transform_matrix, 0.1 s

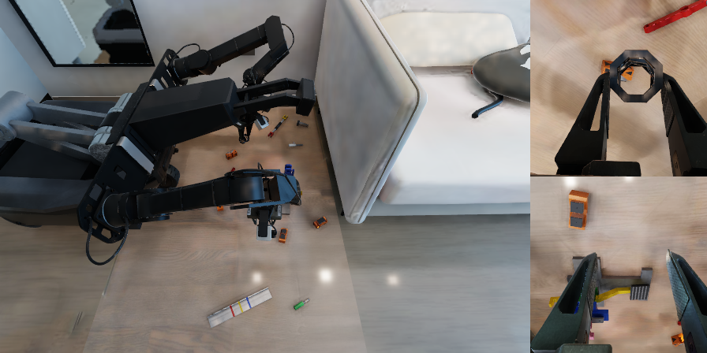R 268 -245 188, -1 1 -100, -100 0 1, 50. L 164 162 191, -7 -18 -98, -62 -76 18, 35. Camera 287 -663 980, -2 61 -79, 100 5 1
right matrix: 0.005 -1.000 -0.006 0.268 -1.000 -0.005 0.013 -0.245 -0.014 0.006 -1.000 0.188; gripper: 0.050
left matrix: 0.778 -0.625 -0.068 0.164 -0.626 -0.759 -0.179 0.162 0.060 0.182 -0.982 0.191; gripper: 0.035

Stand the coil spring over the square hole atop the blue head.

right matrix: 0.011 -1.000 -0.007 0.268 -1.000 -0.011 0.002 -0.250 -0.002 0.007 -1.000 0.190
left matrix: 0.719 -0.691 0.070 0.202 -0.642 -0.700 -0.313 0.113 0.265 0.180 -0.947 0.200; gripper: 0.000
